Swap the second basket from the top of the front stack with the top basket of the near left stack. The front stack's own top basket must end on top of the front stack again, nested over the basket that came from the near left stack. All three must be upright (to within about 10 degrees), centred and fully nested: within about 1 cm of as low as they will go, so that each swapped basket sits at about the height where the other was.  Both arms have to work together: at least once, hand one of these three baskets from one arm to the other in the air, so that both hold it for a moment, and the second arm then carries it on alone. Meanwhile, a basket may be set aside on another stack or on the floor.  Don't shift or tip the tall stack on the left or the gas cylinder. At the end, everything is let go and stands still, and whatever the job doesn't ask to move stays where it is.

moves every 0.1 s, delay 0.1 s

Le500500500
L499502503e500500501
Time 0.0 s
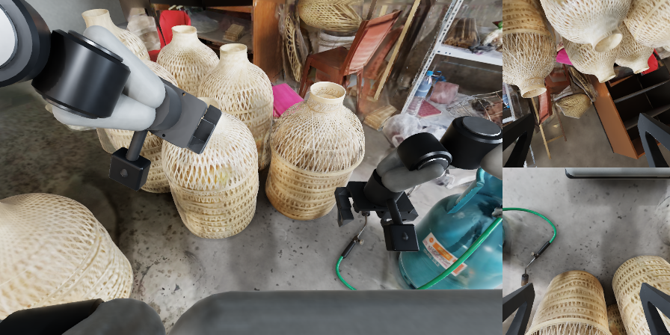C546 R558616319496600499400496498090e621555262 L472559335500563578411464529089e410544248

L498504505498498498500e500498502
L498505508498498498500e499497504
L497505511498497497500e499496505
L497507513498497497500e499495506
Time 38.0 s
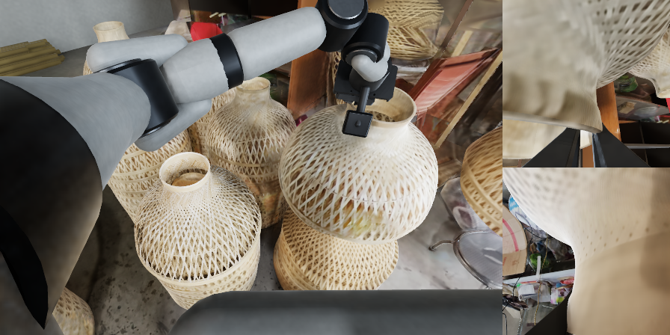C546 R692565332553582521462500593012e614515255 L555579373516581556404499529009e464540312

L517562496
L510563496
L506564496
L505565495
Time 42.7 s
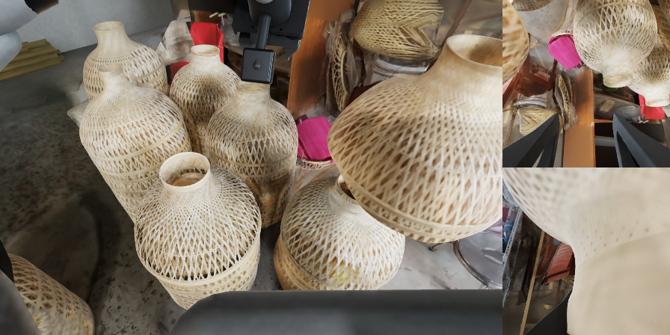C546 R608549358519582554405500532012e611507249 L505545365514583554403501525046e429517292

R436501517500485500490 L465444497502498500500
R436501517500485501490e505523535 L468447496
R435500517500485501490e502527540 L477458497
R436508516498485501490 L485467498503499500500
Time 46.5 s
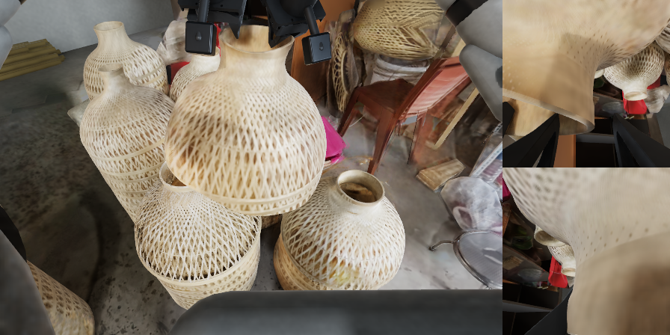C546 R508549385473582550412500453012e574531308 L485545382511582556402498521046e429521294

L503510502500500498460
L503503501500500499460
L501498501501500499468
L501498500501500499481
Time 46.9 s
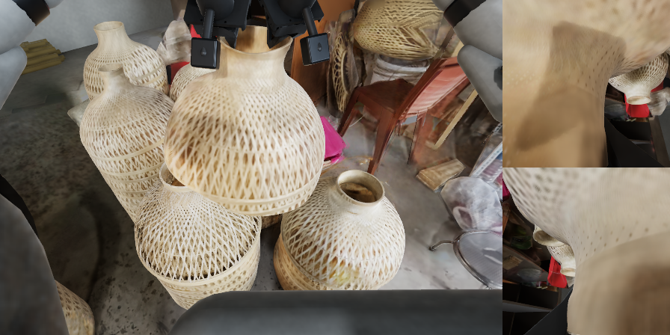C546 R508550385473582551412500453012e573531308 L486549383511582555402499521020e429525295

R502499500 L501498500500500499481
L501498499500500499481
L501498499
L501498500
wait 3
R500499500500500500536
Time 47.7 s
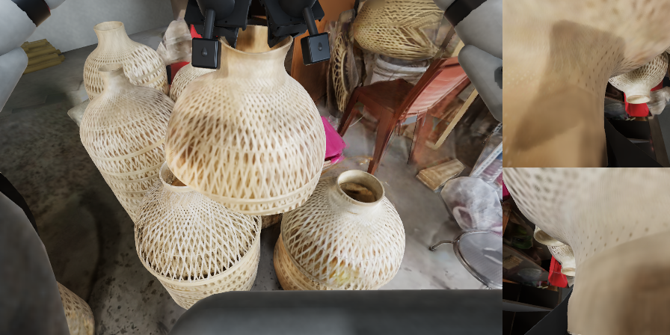C546 R508549385473582551412500453012e574531308 L486549383512582556402499521019e429525295

R500500500500500500536
R501501502500501499528 L500499500500501500487
R499502501500501499507 L500499500500500500489
L500499500500500500489
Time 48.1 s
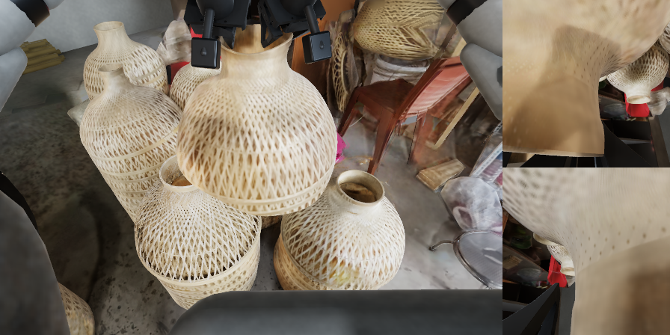C546 R508549385472582551412499453046e574530308 L486549383512582556402500521011e429525295

L500500500500500501490
hold
R502489497
R504478494
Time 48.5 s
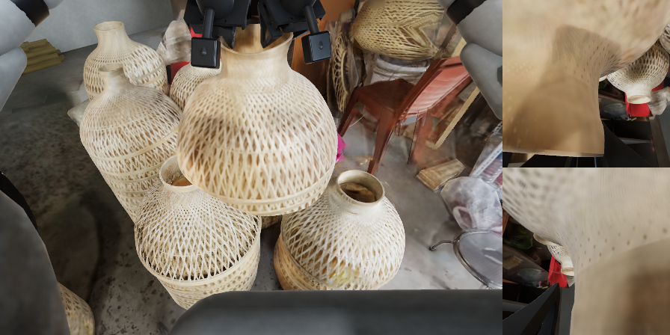C546 R508549385472582550412499453046e574529308 L486549383512582556402500522011e429525295

R509465492
R513461490
R516473489 L488499498501497500490
R517484489 L477498495500495500490
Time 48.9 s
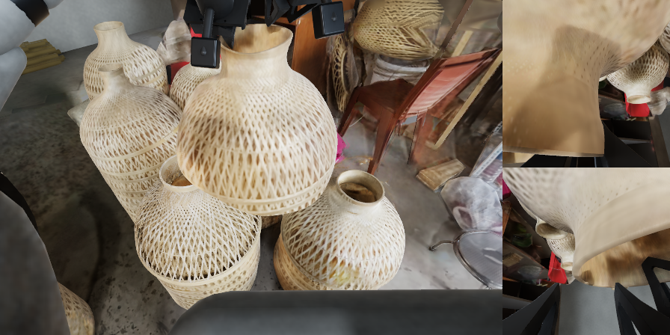C546 R510536381472582550412499453046e576520304 L486549383512582556402500521011e428525294

R517495490e516487486 L459499490500491500490
R514497491e515488487 L448499488500488500490
R512493491 L439499486500486500490
R512492491 L435497486500485499490
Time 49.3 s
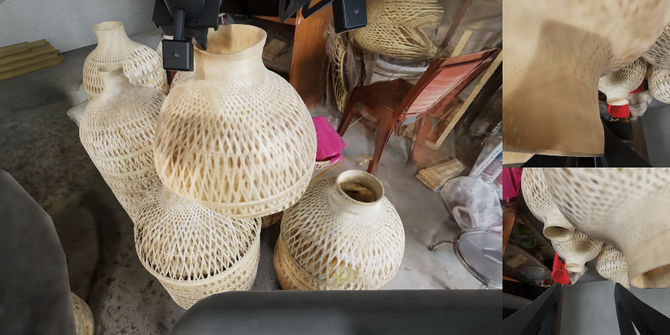C546 R517534376474582551412501453046e582515299 L467548378503582557400499507011e419521284

R511497488 L436497485500485499490
R512500485 L437497484500485500490
R495516486 L437499483500485500490
R480531489499502501500 L437498483501484499490
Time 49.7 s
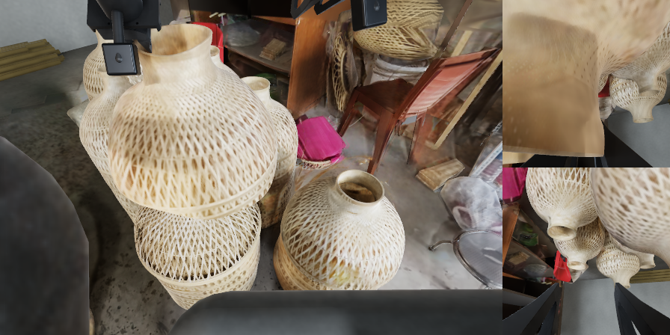C546 R520533372474581552411501454046e586514296 L445547372493582556401499489011e413517271

R465547489498502500500e501515505 L437499482501484499490
R462548491499503500500e496518509 L438499481500484500490
R459545491501503500500 L438500480500483500490
R458547490500503500500 L439502480500483499490
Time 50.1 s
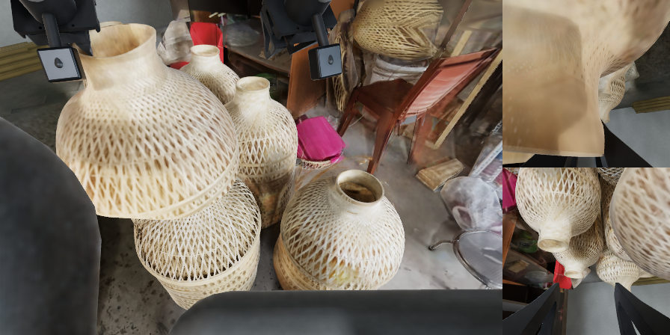C546 R507550369475582552409500458046e587520297 L421546365481582555405499468011e410511258

R458549489499502500500 L436503479500482499490
R457547490499502500500 L437503480499482500490
R456546489500503500500 L438502480500483500490
R455546488500503500500 L439502479500483499490
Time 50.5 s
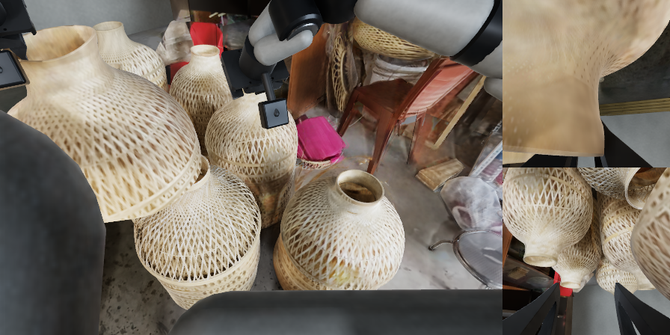C546 R491569366478582553407500463046e580531304 L396546358469582549415499447011e411507250

R456546488500502501500 L438502479500483500490
R456546489499502501500e468539512 L437503479500482500490
R461544491499503500500e468537508 L439503480500483500490
R462541490499503500500 L437503479500483500490
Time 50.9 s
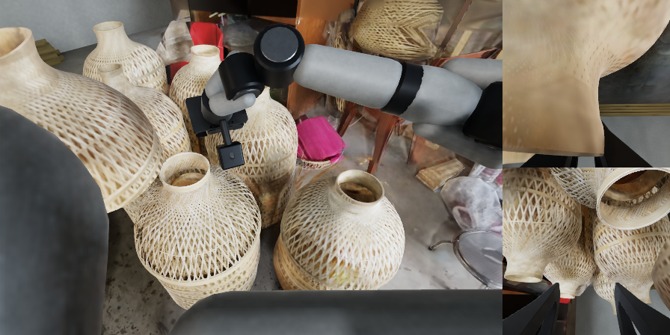C546 R473590362481582554406500467046e568545309 L369547349459582539432501426011e411507249

R470529491 L439502479499483501490
R478520494 L442502481499484500490
R489509498 L448504484500486500490
R497503500 L451506485499487500490
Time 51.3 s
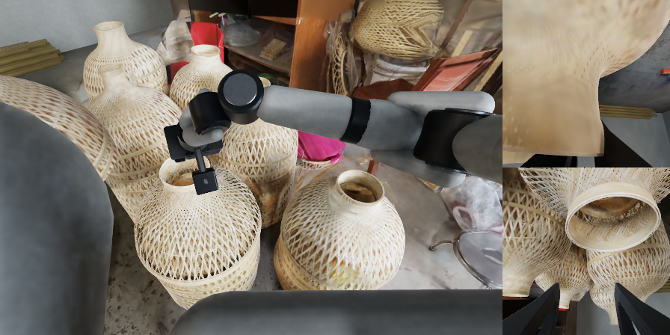C546 R464599359482582554405500468046e560552310 L344546340449581529452501412011e410510253

L465507489499490499490
L477508494499493499490
L491506499e496513510
L498504501e496509504
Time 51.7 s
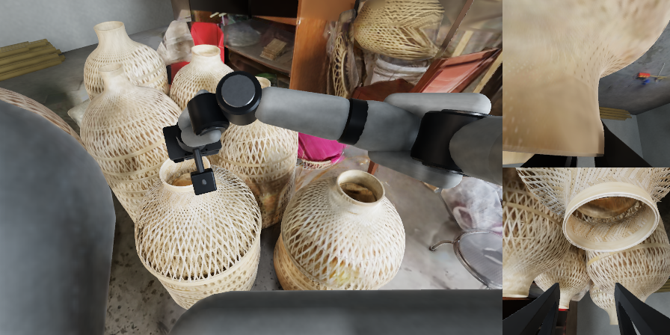C546 R464599359482582554405500468046e560552310 L333546337447581523462501408011e408515259

L501506499
L499503497
hold
L500498500
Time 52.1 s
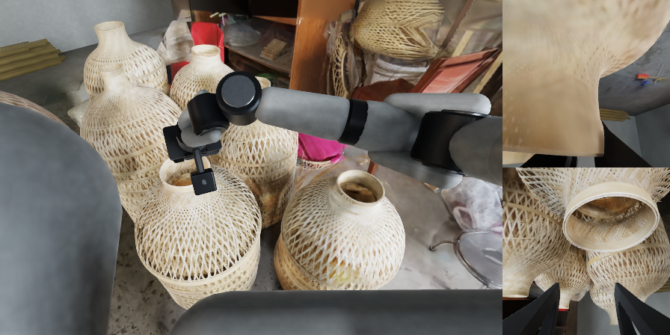C546 R464599359482582554405500468046e560552310 L333549337447582522462500408011e408517260

hold
hold
hold
hold
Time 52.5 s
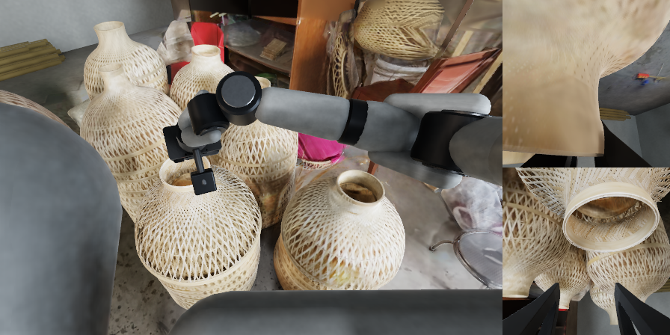C546 R464599359482582554405500468046e560552310 L333548337447582522462500408011e408517260

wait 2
R501507506
R501513513
R502523520
R501528523
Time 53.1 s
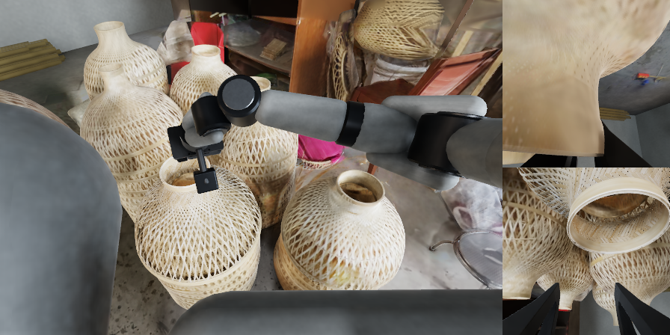C546 R465604365483582555405500469046e558554310 L333548337447582522462500408011e408517260

R500531524
R500531524
R497529517
R496527511
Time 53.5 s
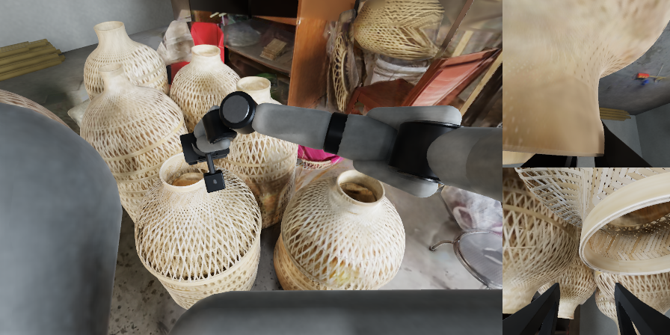C546 R467616374483582555405501469046e554556310 L333548337447582522462500408011e408517260

R494523504
R495521502
R496519500
R496517500
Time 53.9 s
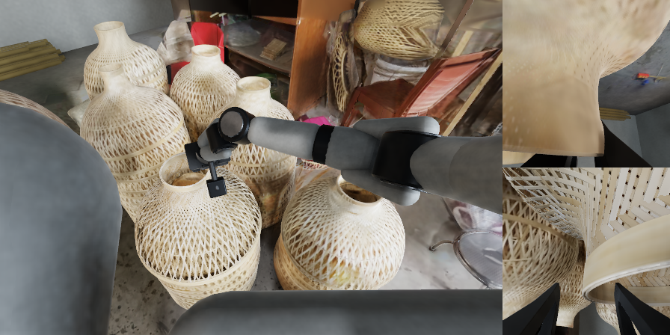C546 R466626377483582555405501469046e549560309 L333548337447582522462500408011e408517260

R496509499500500501460
R496503499500500501460
R497499499500500501469
R497498499499500501487
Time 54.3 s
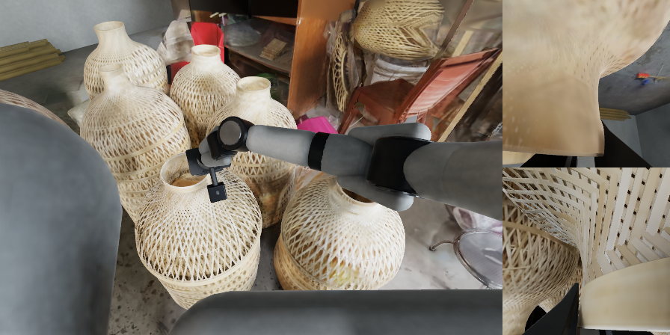C546 R466630378483582555405501470012e548561309 L333548337447582522462500408011e408517260

R496498499499500501489
R496498499500499501489
R497498499500499501489
R497499499
R497499499
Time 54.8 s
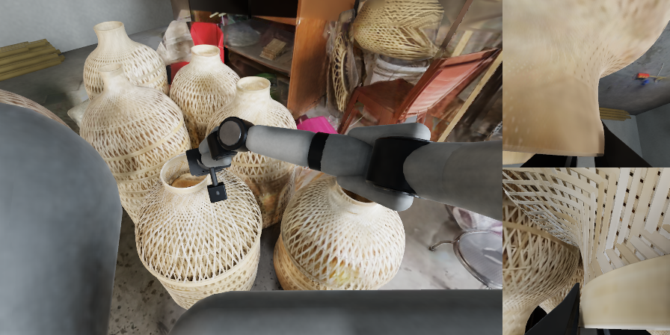C546 R466630378483582555405501469012e548561309 L333548337447582522462500408011e408517260

R498499499
hold
hold
R499488500
R499477500
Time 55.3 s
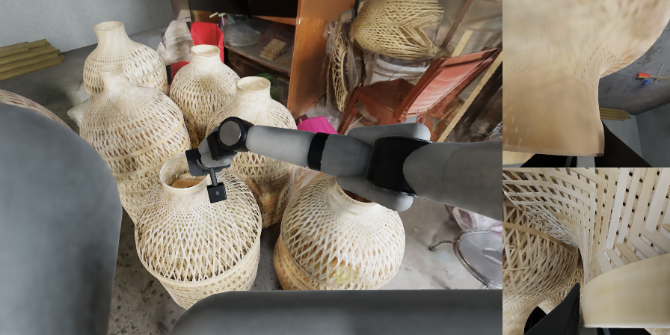C546 R466630377482582554405500469012e548561309 L333548337447582522462500408011e408517260

R501458502
R504447505
R505439506
R506438505
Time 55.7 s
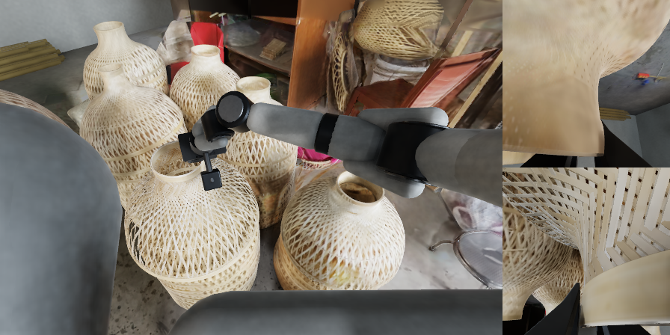C546 R464614376480582553405498468012e551555310 L333548337447582522462500408011e408517260

R506437505
R507437505
R516439504502502498490
R522440503501503498490e516478500
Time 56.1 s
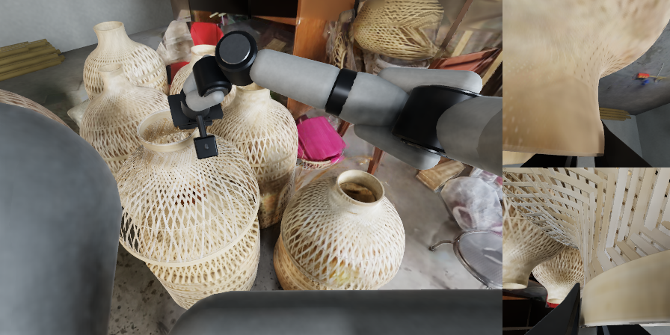C546 R464589376480582553405498468012e554545312 L333548337447582522462500408011e408517260

R538450503501505498490e528483498
R550459502501506499490
R562476501501506498490 L509501503500503500490
R569484504502508498490 L519503506500506500490
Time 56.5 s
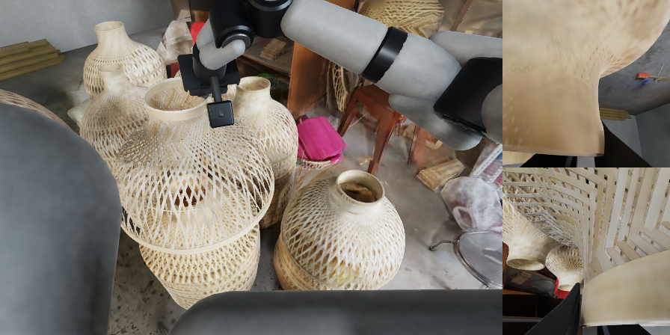C546 R476570374481582554404497471012e564538310 L333548337447582522461500408011e408516259

R571493502501508498490 L525503508501507499490
R571497501500508498490 L525501508501507500490
R571500501500508499490 L526500509501508500490
R570500500501508499490 L528499510502509500490
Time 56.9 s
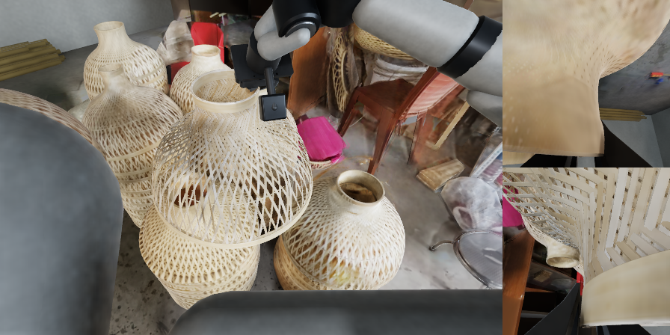C546 R502567373487582556402499479012e583535303 L344551340450583526451498413011e409512254

R568500499500507499490 L528499509502508500490
R568500498500507499490 L528498510502508500490
R568498498500507499490 L528499510502508500490
R568499497500507499490 L528501510502508500490
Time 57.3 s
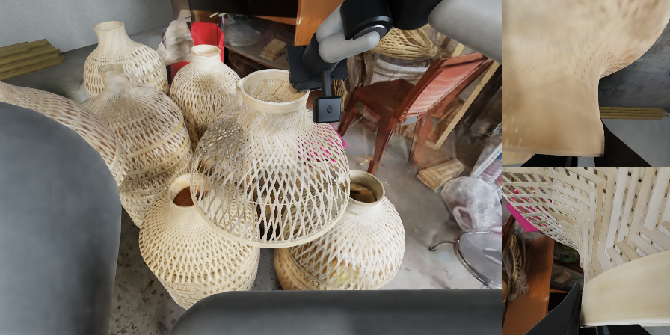C546 R526568372491582557401499487012e599532291 L356552344454582533440499420011e410509250

R564500497500507499490 L524500509502507500490
R559500497500506499490 L520499508502506500490
R545499497500505498490e515495478 L510498504501503500490
R534498498501504498490e510497484 L502497501
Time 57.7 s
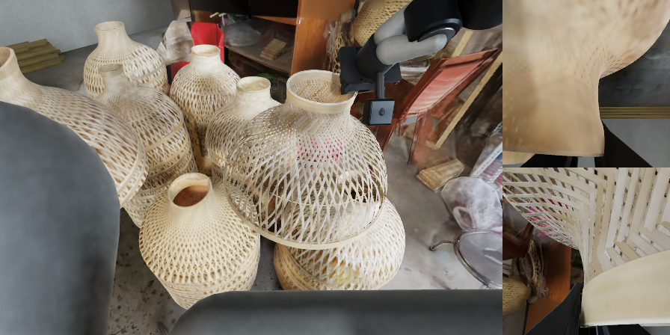C546 R549568371495582557400498494012e608528280 L366554348458583538432499426011e411507248

R518500499 L498498500
R507501499 L498498500
R504498501 L498499500
R504497501
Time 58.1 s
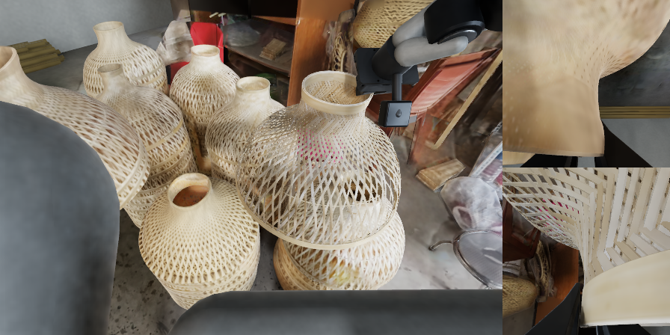C546 R554568370497582557400499496012e610528276 L366553348458582538432500427011e411507248

R504497501
R504497501
R503497501
R502497501
R502498500
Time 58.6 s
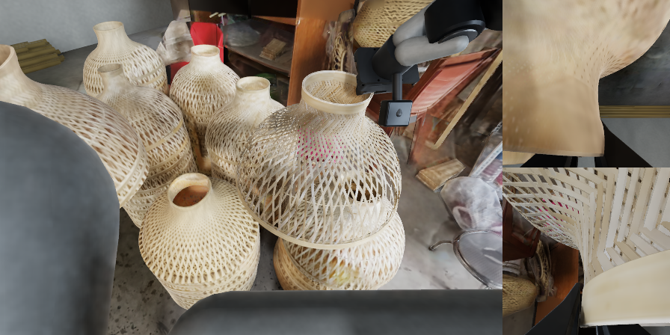C546 R554568370497582557400499496012e610528276 L366553348458582538432500426011e411507248

R502499500
hold
hold
hold
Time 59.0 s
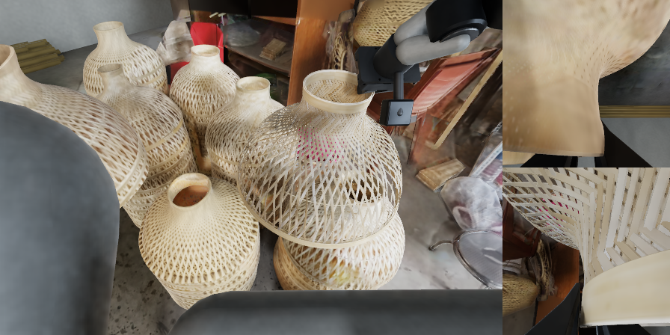C546 R555568370497582557400499496012e610527276 L366553348458582538432500426011e411507248

R508500499500501500490 L511501503500503500490
R516500498500503500490 L521503507500505500490
R527501497500505500490 L539505513501510500490
R531503495499506501490 L548506517501512500490
R537506495499508501490 L556506518501514499490
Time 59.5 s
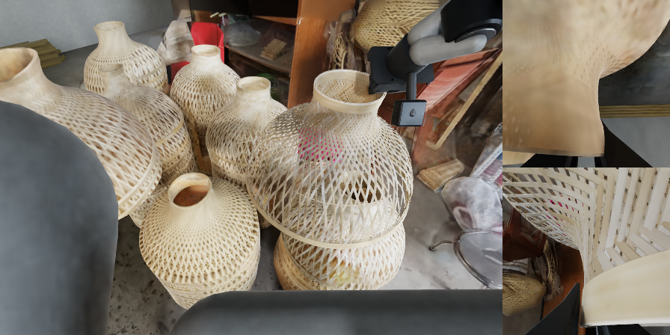C546 R564568369501582557400500502012e612525271 L379556352463583542424499435011e411507248

R540508495500509501490 L556507519501514500490
R540515494500509501490 L560508521501515500490
R541519494500508500490 L561509521501515499490
R536529495499507500490 L561510520500514499490
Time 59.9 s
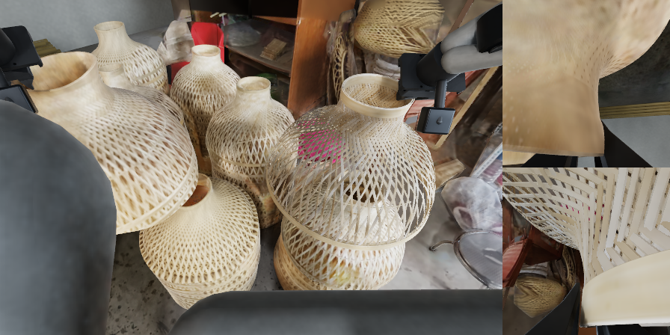C546 R577571368507582557401500512012e614522264 L398558358471582549414500449011e410508249

R529537495499506501490 L560510520500514500490
R520544495499505501490 L559515520501515500490
R512548495498503501490 L557521519501514500490
R507548497 L549536516500512499490
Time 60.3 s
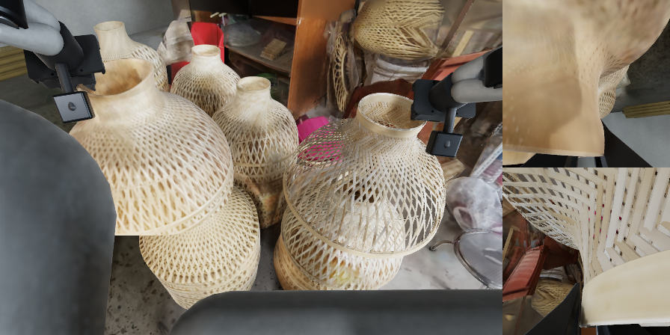C546 R589587366512582556402501520012e615523261 L423564366481582554405499469011e409516257

R504548498 L544547514500510499490
R501548499 L531557508499507498490
R499549498 L524562504499505498490
R498546498 L513567500498503498490
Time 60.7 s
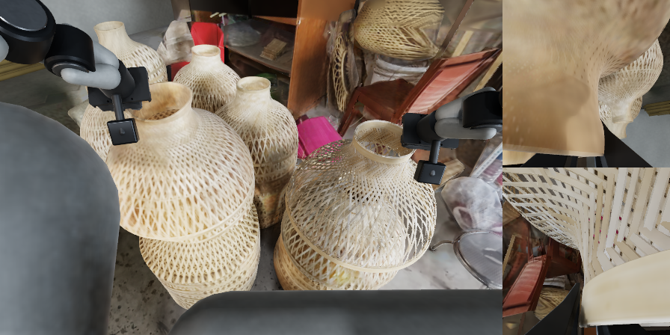C546 R591602366513582556402501520012e616530263 L434580371486581557402499478011e408525264

R498544498 L509566499
R498535500 L506563498
R498529499e501523503 L505560498
R497523500e501520501 L504548498e500534503
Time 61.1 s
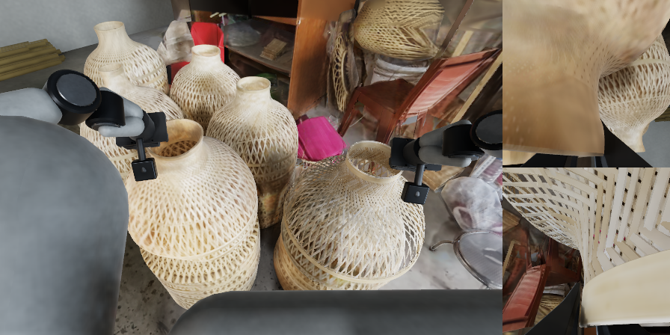C546 R591616366512582556402501520012e616538265 L436604371487582556402499480011e407537268

R498522499 L505538498e500529502
R497522498 L504530498
R499520498 L505524499
R499518499 L503522499
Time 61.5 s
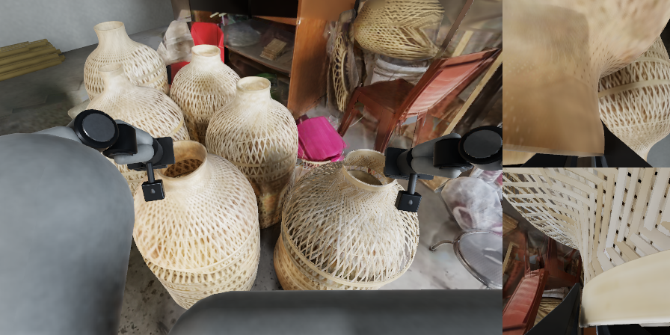C546 R591624366512582556402501520012e616544266 L436619371488582555402499480011e407547269

R497517499 L504522499
R498512499 L503515500
R499507499 L503507500
R499503500 L504502500
